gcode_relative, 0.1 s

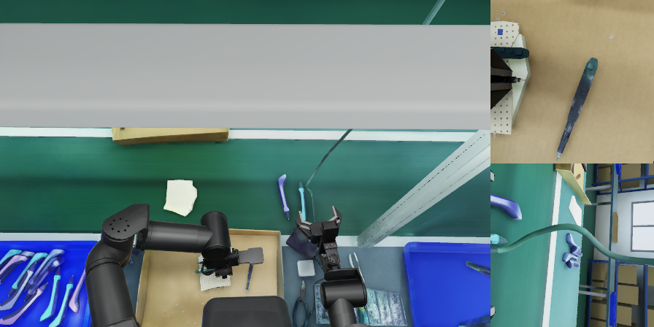R 462 -233 125, 95 13 -27, 14 -99 2, 107. L 274 72 36, 1 1 -100, -99 -13 -1, 7. Camera 67 -5 1356, 41 1 -91, 1 -100 0

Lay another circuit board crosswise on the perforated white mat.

T2 G91 G1 X0.2 Y-0.3 Z1.4 A-0.1 B0.0 C0.0 S19.0
